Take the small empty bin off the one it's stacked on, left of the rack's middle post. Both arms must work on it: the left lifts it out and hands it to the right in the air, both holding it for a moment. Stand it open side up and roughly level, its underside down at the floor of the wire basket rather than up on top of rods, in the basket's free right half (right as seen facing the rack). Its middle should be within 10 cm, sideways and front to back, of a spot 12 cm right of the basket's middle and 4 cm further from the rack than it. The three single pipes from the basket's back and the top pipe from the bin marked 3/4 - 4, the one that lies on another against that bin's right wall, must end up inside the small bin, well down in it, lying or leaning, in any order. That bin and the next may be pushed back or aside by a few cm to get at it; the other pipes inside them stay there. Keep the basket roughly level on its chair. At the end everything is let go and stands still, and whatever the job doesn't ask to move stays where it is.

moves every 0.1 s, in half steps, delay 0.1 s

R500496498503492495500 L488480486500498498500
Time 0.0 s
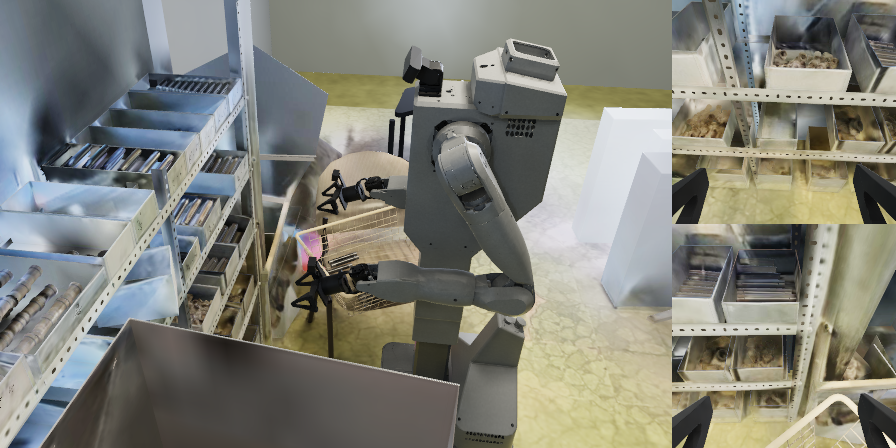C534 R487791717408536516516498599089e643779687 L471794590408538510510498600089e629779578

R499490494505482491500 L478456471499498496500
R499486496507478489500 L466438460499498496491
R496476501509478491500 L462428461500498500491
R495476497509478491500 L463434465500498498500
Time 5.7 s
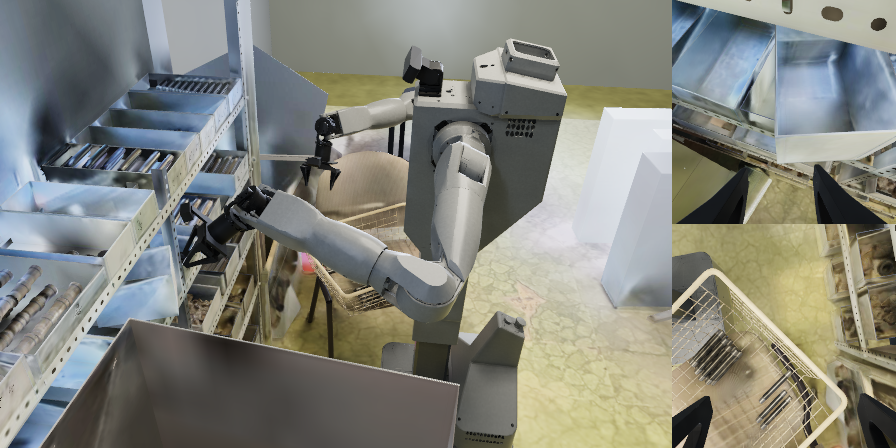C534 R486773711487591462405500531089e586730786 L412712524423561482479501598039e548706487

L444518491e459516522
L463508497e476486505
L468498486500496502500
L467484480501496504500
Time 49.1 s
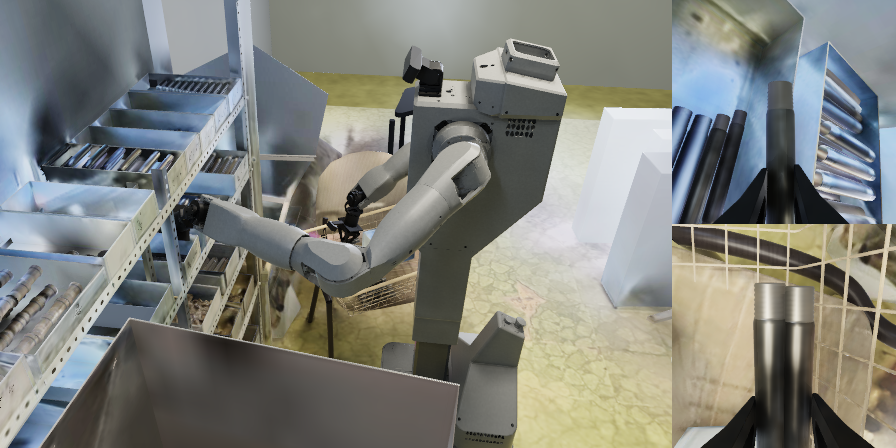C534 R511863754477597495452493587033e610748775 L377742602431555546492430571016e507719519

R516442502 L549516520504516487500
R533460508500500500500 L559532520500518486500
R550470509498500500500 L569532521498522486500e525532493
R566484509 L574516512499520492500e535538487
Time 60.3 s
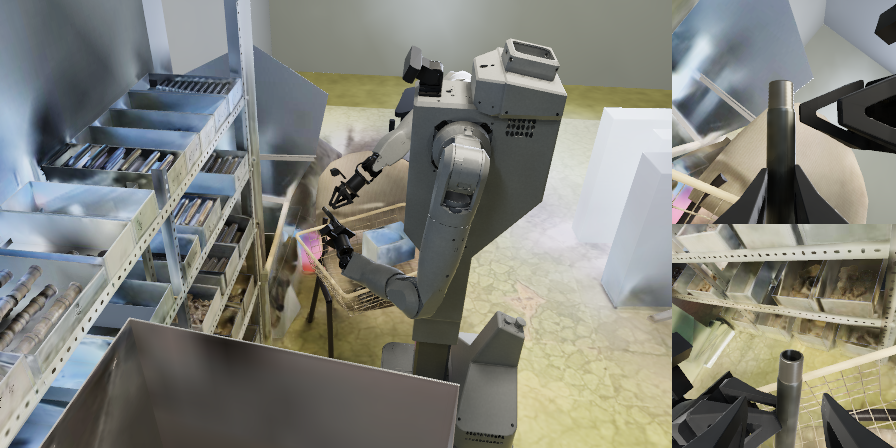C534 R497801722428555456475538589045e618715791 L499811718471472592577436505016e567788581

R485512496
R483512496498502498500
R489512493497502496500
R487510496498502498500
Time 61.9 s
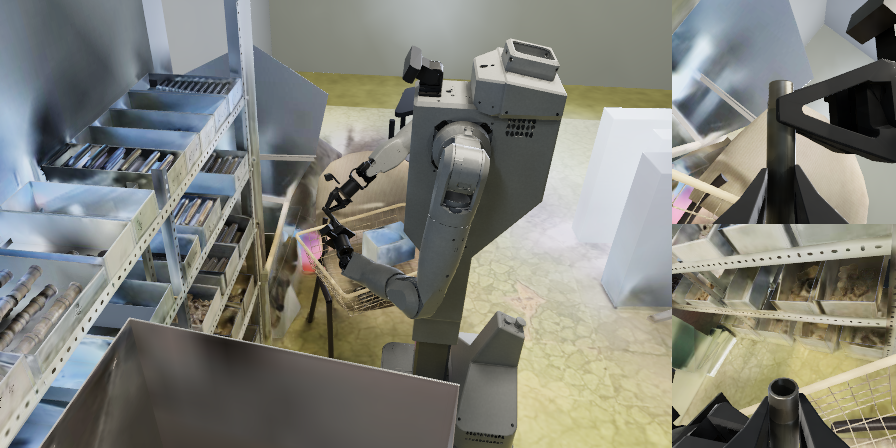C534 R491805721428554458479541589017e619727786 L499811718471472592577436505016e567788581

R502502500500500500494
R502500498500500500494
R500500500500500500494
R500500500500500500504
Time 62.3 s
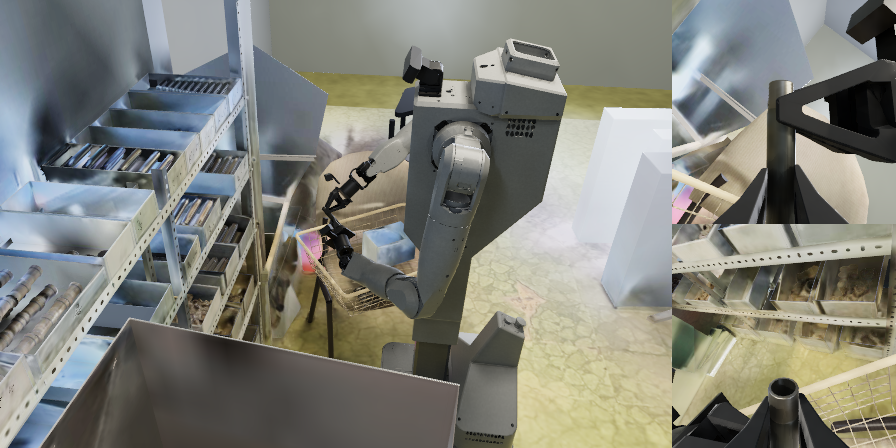C534 R491805721428554458479541589016e619727786 L499811718471472592577436505016e567788581

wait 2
L500500500502500500525
L500500500502500500525
L500502502500500500517
L498504498
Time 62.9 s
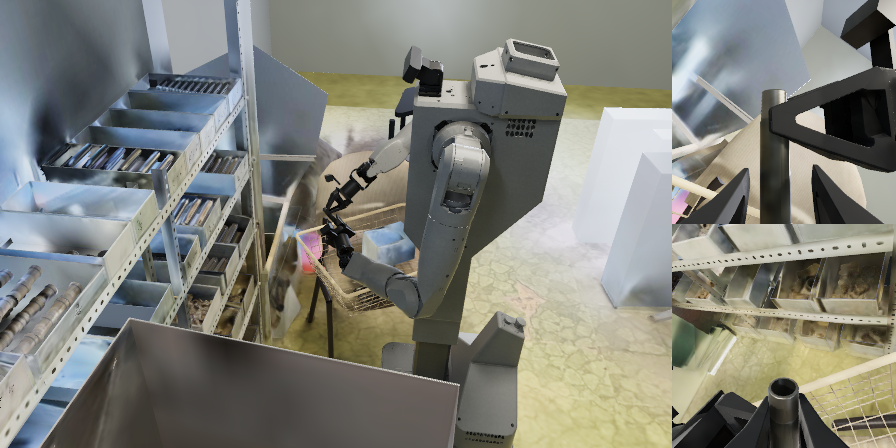C534 R492806720428555457479541589016e619727786 L499810719472471591577437504038e567788581

R496496503 L498504498
R498498500 L498504498
R498498500
L504504487
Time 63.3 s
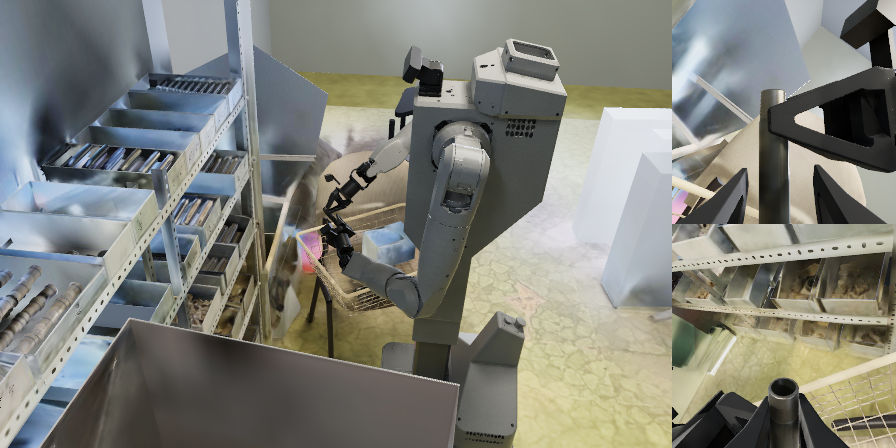C534 R492806720428555457479541589016e619727786 L499810719472471591577437504039e568788580

L507506475
L509510462
L512514456
R520510511507496495500 L516514455
R537522523513492490500 L516510455
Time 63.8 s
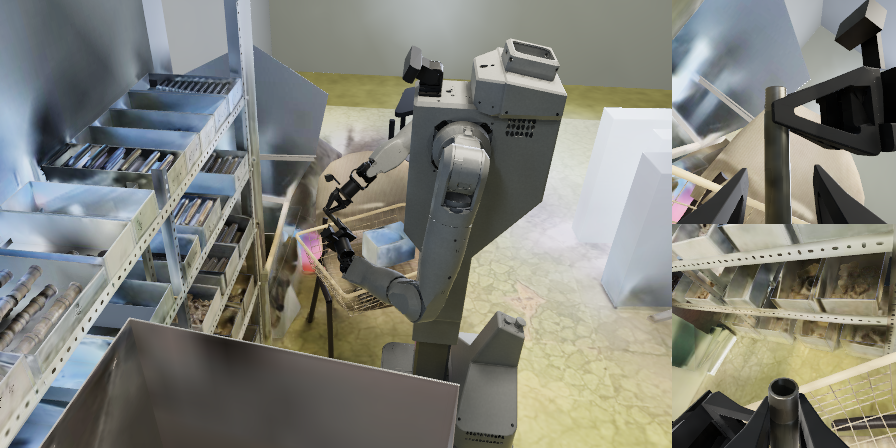C534 R492806720428555457479541589016e619725787 L501811711472471591577437504039e569788575

R555532531518488485500 L516506457
R557536535520488485500 L514506458
R561536532520488485500 L514506456
R563534530520486485500 L514506456
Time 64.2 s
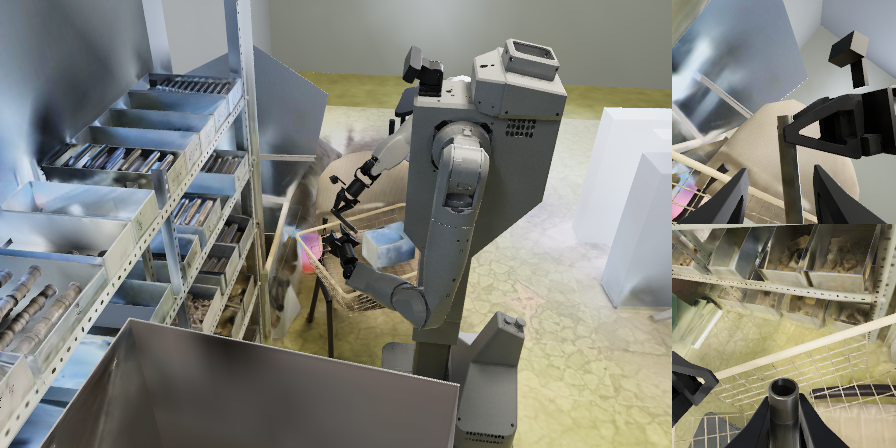C534 R502812727437567461476531592016e618716790 L503812704472471591577437504039e572788568

R563534530520486485500 L514504456
R561534532520488483500 L514504456e528496468
R559532532518488485500 L516504457e528496468
R559532530518488485500 L519506459
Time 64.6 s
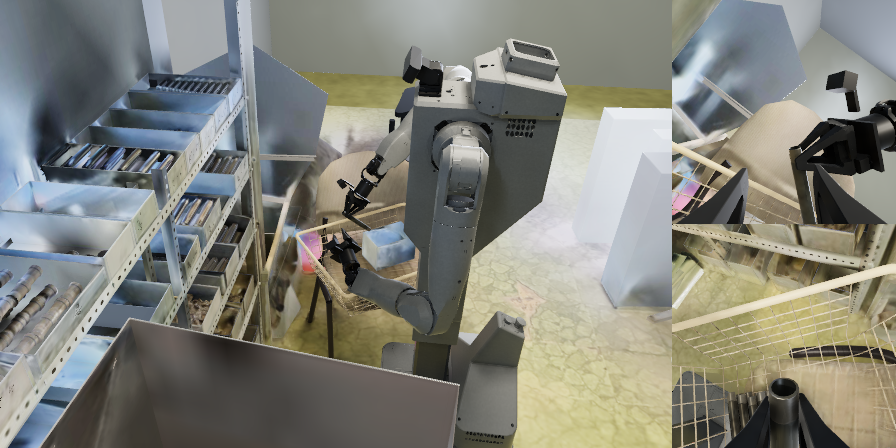C534 R514818733447577465470522593016e616707793 L504811695470470591577437505039e575787561

R559534532520488485500 L523506463
R561534534520488485500 L517504463
R561532534520488485500 L511504476
R559534534520488483500 L503502490
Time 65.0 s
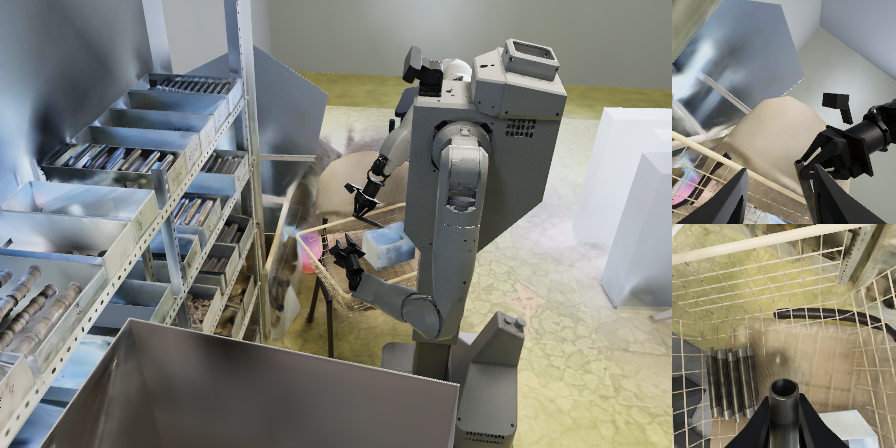C534 R524824740457586472464513593016e614701795 L508812689472471592577437504039e578786556

R559534534520488483500
R559534534518488485500
R557536537518490487500
R557538537518490487500
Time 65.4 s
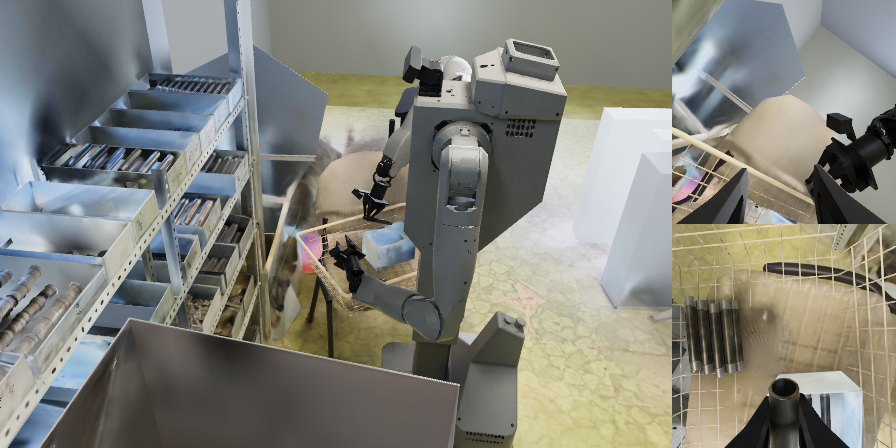C534 R534830744466592479458506591016e614699795 L508813689472471592577437504039e578785555

R551546533514492488500
R545552532511494490500
R536560529507498493500
R530562526503498495500
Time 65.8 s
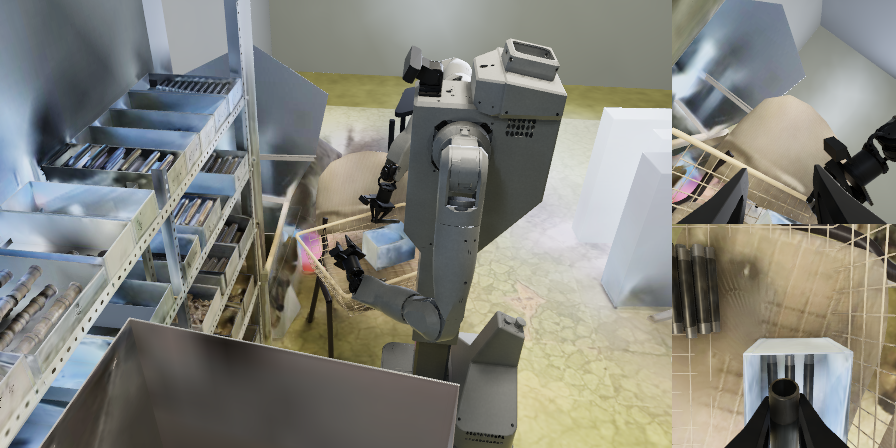C534 R542839752473595486453499588016e616703794 L508813689472471592577437504039e578785555

R523568523
R517570522
R508568515
R503568510
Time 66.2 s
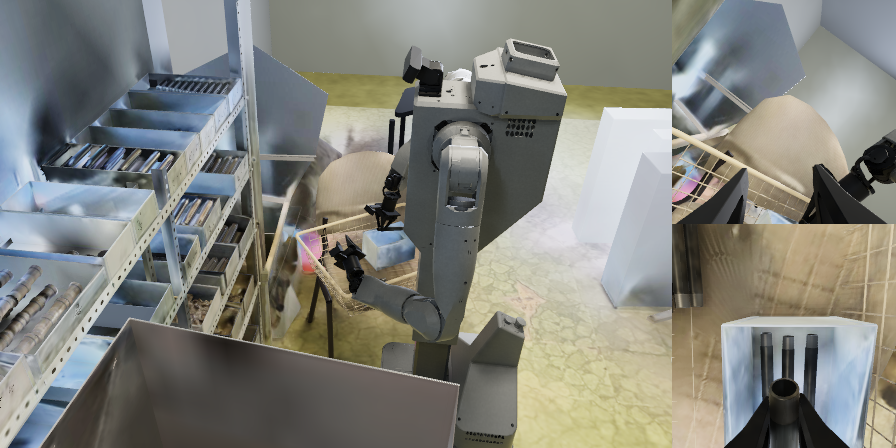C534 R549852757476596487452500588016e622714790 L508813689472471592577437504039e578785555

R499568504e529578462
R496568503e525578460
R502546498
R501540496
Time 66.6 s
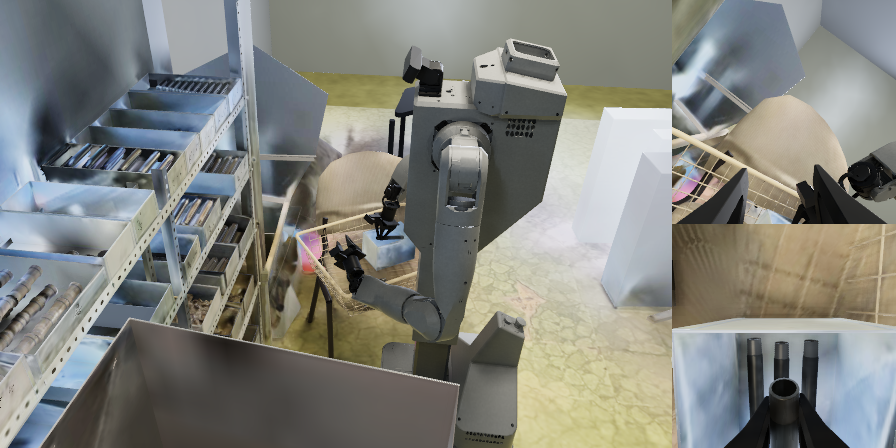C534 R549866758475596487453500588016e627728783 L508813689472471591577437504039e578785555

R500538500
R491538507
R494526499
R495522497
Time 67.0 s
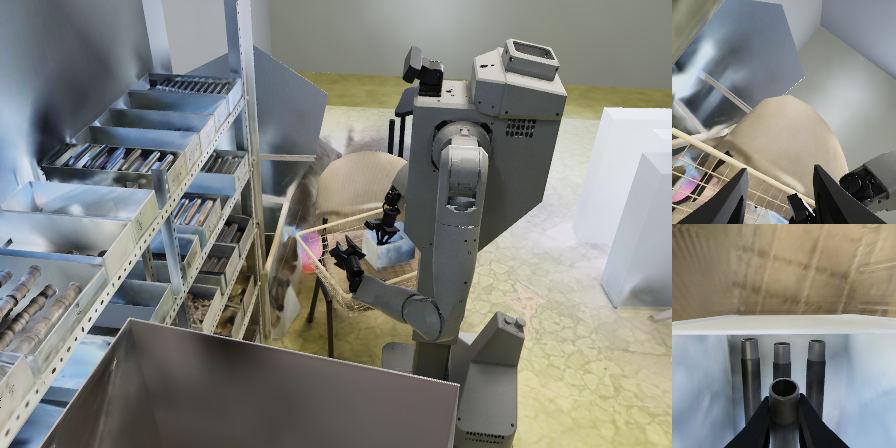C534 R549873759475596488453499588016e627734780 L508812689472471591577437504039e578785555

R498522498
R498520500
R500518502
R500516500
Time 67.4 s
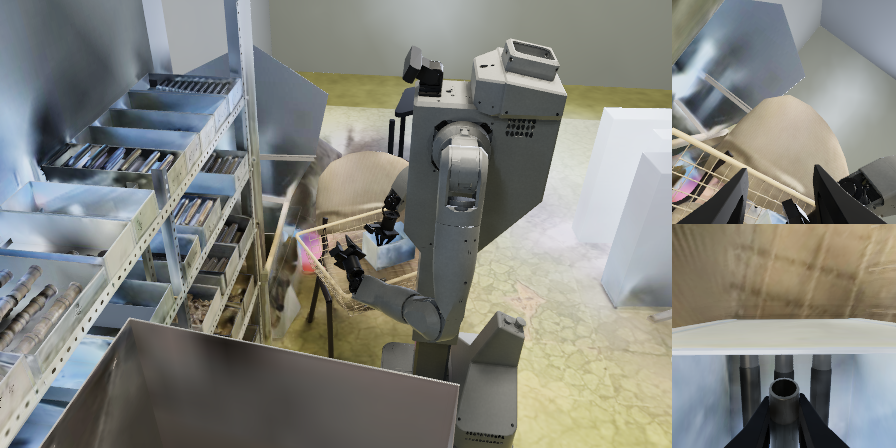C534 R549876758475596487453500588016e627738778 L508812689472471591577437504039e578785555

R498516500
R498516498
R498512500
R498506500
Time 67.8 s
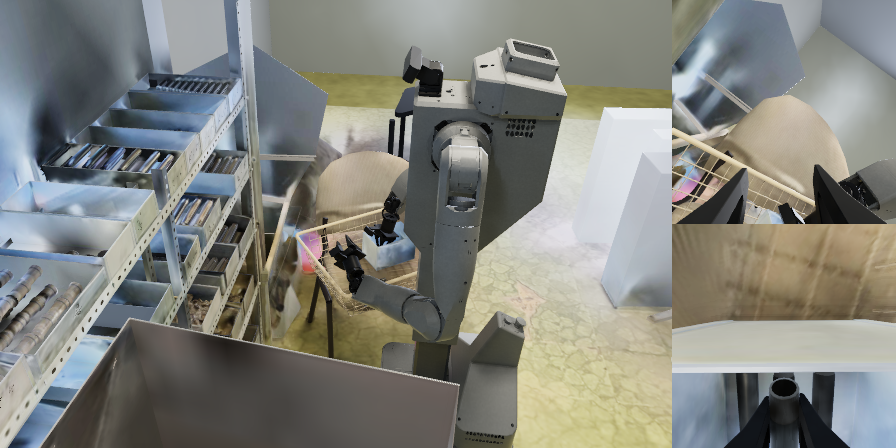C534 R548879758475596487453500588017e627740776 L508812689472471591577437504039e578785555

hold
hold
hold
R502502500500500500516
R502500500500500500516
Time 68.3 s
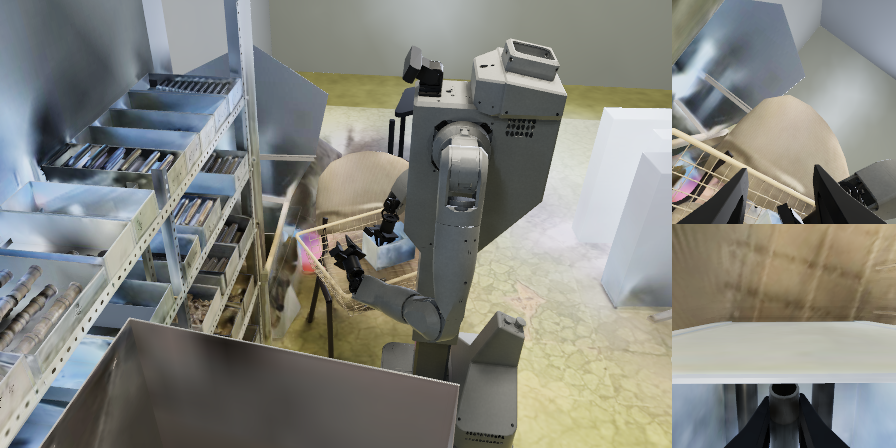C534 R548879758475596487453500588020e627740776 L508812689472471591577437504039e578785555

R502500500500500498511
hold
hold
hold
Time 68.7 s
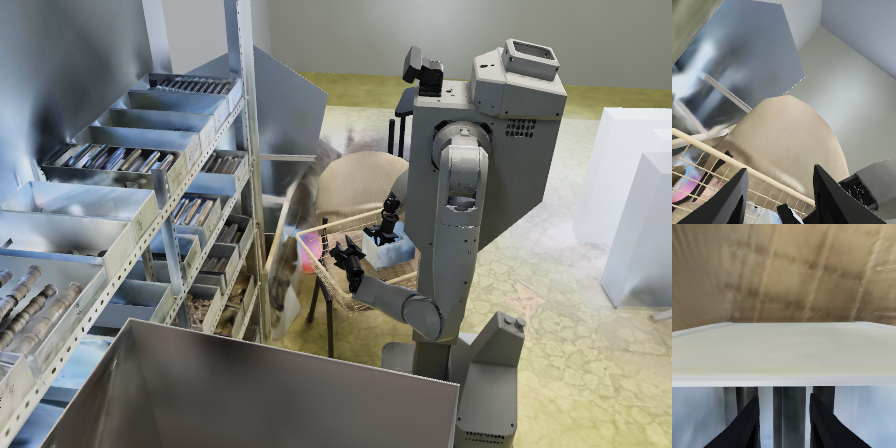C534 R548879758475596487453500588031e627740777 L508812689472471591577437504039e578785555

R500474500
R500448502
R499416504
R504402514
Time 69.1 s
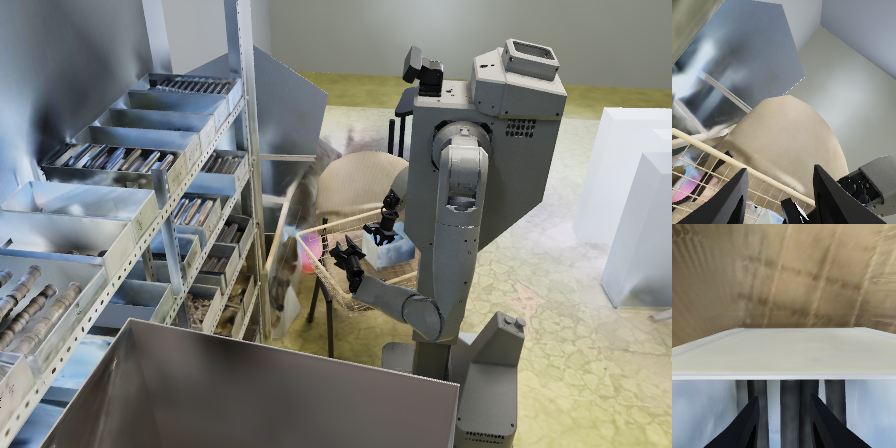C534 R547870757475596486454501589031e626733780 L508812689472471591577437504039e578785555

R510398511
R513438504
R515444504
R512460500
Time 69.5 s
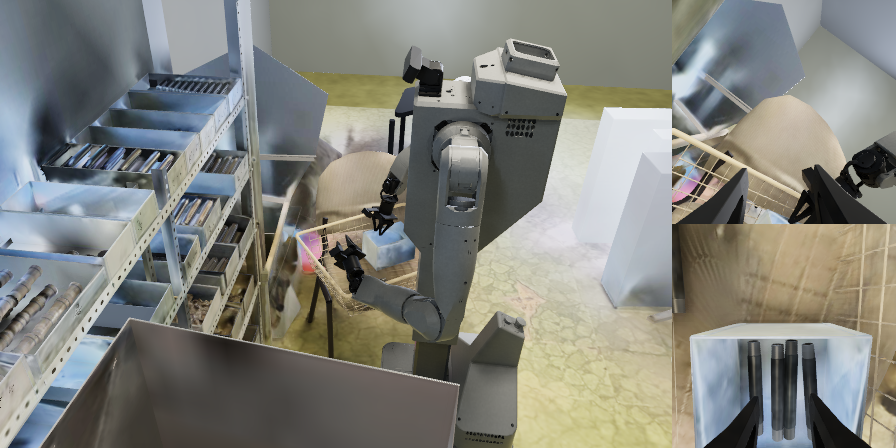C534 R545856759474596487453499588031e624718788 L508812689472471591577437504039e578785555

R516450496
R505442503
R505460503
R503484504
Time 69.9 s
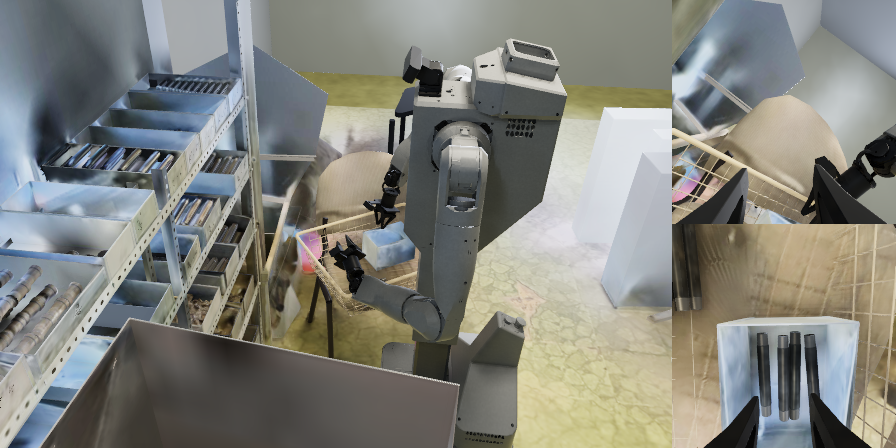C534 R547846758476596487453500588031e620708792 L508812689472471591577437504039e578785555

R506502501
R510504497
R506504497
R504502497
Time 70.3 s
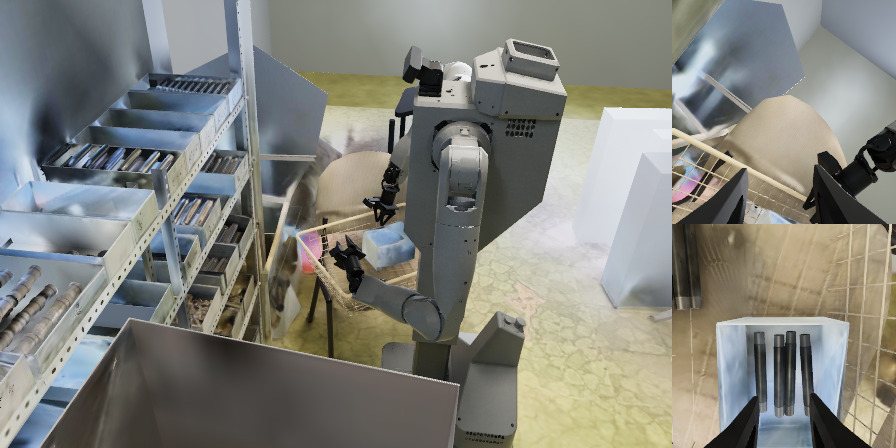C534 R547845759475596487453500588031e618705793 L508812689472471591577437504039e578785555

hold
hold
hold
hold
